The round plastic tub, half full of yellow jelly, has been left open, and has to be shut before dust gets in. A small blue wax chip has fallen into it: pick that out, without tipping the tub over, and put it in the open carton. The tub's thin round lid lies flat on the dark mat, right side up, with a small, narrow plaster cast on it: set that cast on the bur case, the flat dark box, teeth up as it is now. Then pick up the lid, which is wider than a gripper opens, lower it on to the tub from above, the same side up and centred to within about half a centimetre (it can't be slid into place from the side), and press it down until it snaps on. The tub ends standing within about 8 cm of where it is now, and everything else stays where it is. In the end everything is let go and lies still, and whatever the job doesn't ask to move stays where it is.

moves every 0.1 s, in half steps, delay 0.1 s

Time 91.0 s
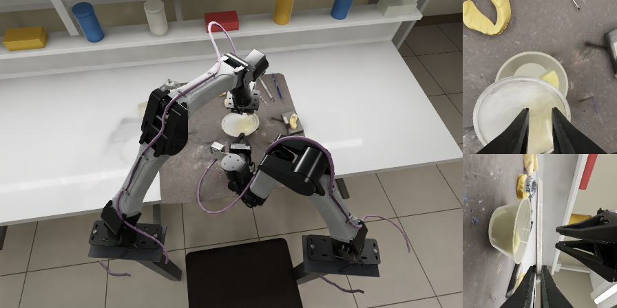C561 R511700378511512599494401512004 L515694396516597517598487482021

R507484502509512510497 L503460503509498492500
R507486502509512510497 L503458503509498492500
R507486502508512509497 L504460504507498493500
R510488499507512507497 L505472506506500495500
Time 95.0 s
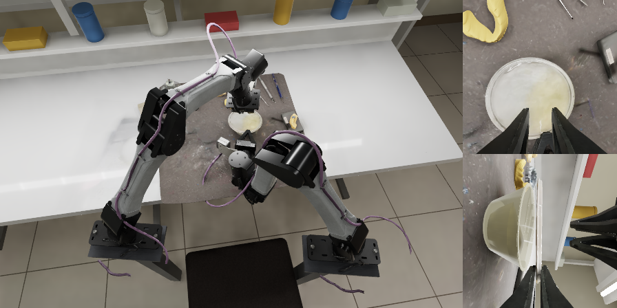C561 R516704384515508599499400508004 L516694397520596521597484482021

hold
hold
hold
R500498500500500500514
R500498500500500500508
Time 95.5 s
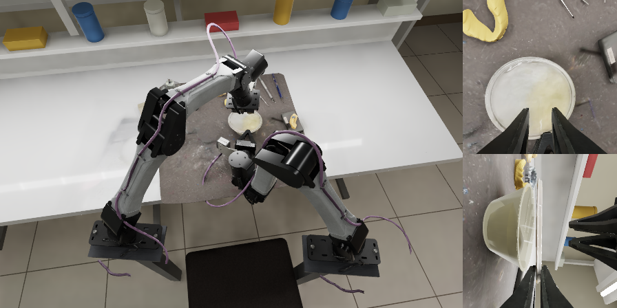C561 R516704384515508599499400508006 L516694397520596521597484482021

R500496500
R500496500
R500496497
R500500500 L500500500
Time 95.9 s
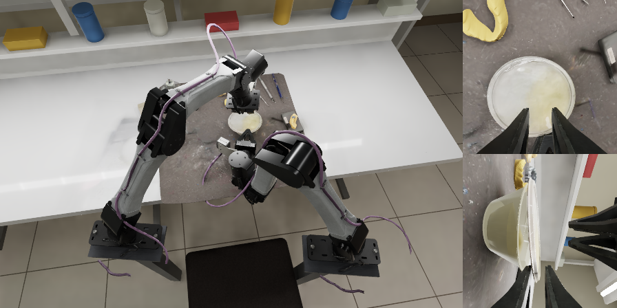C561 R516704384515508599499400508012 L516694397520596521597484482021

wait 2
L501496501
L501496501
R499500493 L500496500
R498500489 L500496500
R498498474
R496498460 L500496500499500501500
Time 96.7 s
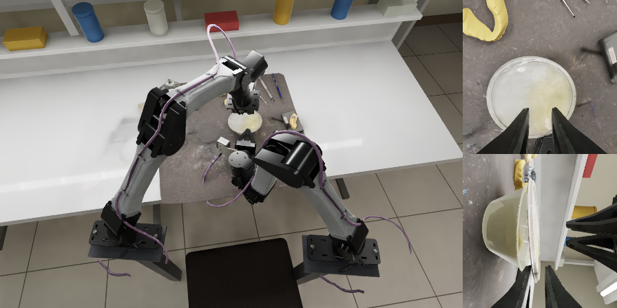C561 R516704384515508599499400508012 L516695397520596521597484482021

R497496440 L500496500493498507500
R499490431 L500496500487498512500
R500474432501506504500 L499510499484496515500
R501456439504506507500 L486534485477496519500
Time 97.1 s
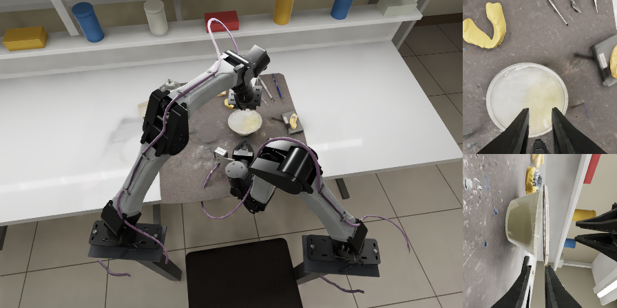C561 R514706375513509599495401510012 L518691400520595522597484482021

R506446459504508507517 L476560473475496520500
R512450475503508506517 L476570473477496519500
R516468488501508501521 L477568475481498518500
R516482491499508499512 L485564484485498514500
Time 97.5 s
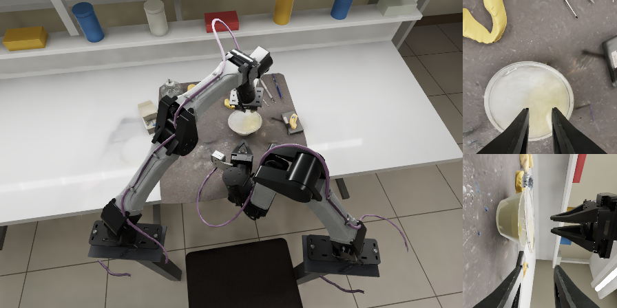C561 R512699369513507599500400507031 L517696399514598515598488484021

R513492491497506497506 L489560488488498511500
R512492492 L491554490490498509500
R509490492 L492556491493498507500
R509490492 L495564494494498505500
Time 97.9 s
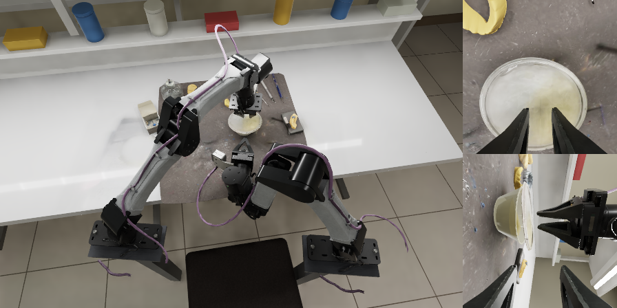C561 R513699369515508599498400508040 L516703398511599511598491485021

R506492495 L495566494494498505500
R504496496 L499556499
L499566499
L497576497
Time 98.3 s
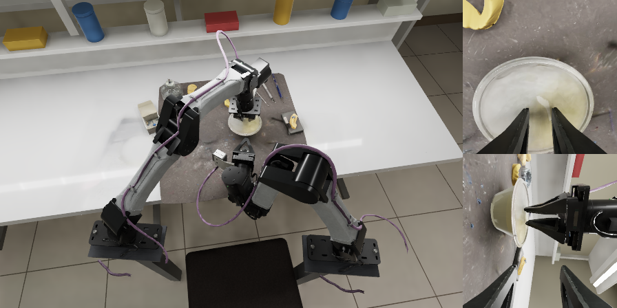C561 R514698368516508598499400508040 L516706397510599511598491485021

L497576497496500504500
L497576497494500505500
L497572497494500505500
L497568497493500507500
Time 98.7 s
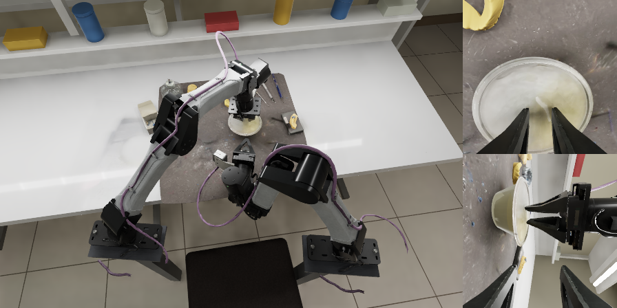C561 R514698368516508598499400508040 L516706397511599512598490485021

L497544497493500507500
L496518496493500507500
L495490494494500505500
L491466490494498505500
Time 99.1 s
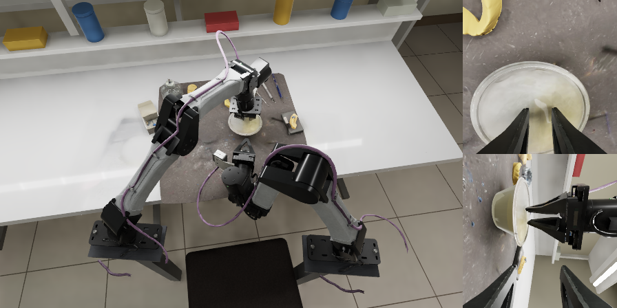C561 R514698368516508598499400508040 L517705399512598513598490485021

L489454488496498504500
L489454488499498501520
L485472484496498504520
L485476484496498504511
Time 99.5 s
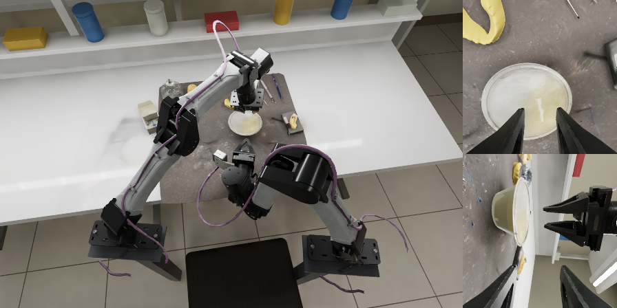C561 R514698368516508598499400508040 L517698399513598514598489485040

L489462488500498500500
L495456494
L496454496504500496500
L497450497506500495520
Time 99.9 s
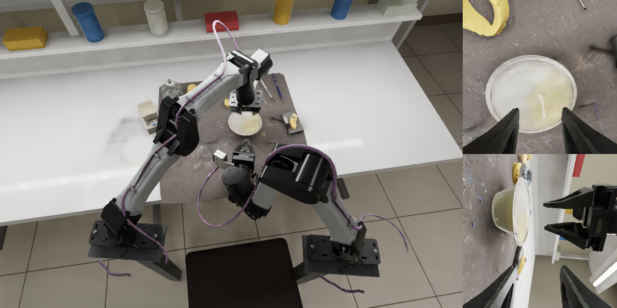C561 R514698368516508598499400508040 L517696398513598514598489485040

L496454496504500496520
L496456496504500496510
L497458497504500496500
L497460497504500496500
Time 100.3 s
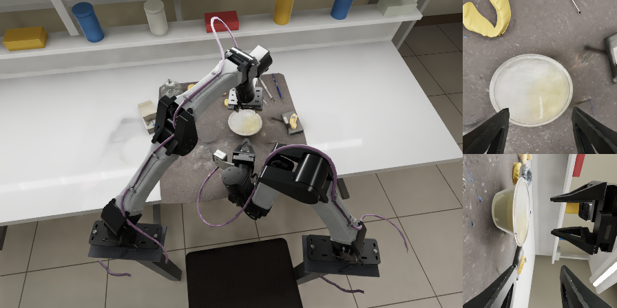C561 R514698368516508598499400508040 L516694398514598514598489485060

L497464497
L497468497
L496472496
L496474496
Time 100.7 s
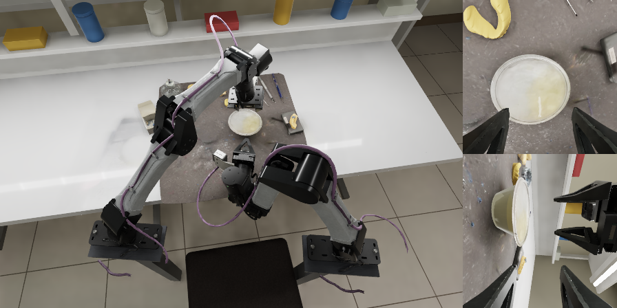C561 R514698368516508598499400508040 L516692398514598515598488485060

L496474496
L499476499
L499486499
hold
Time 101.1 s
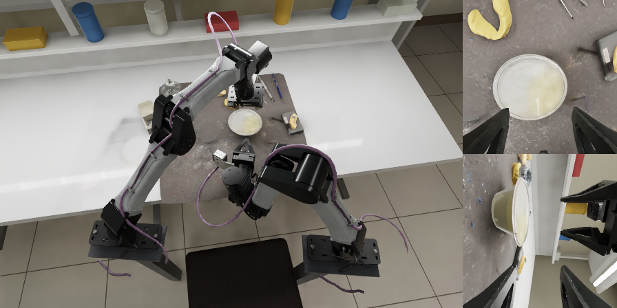C561 R514698368516508598499400508040 L516688398516597517598487485060

L497504497
hold
hold
hold
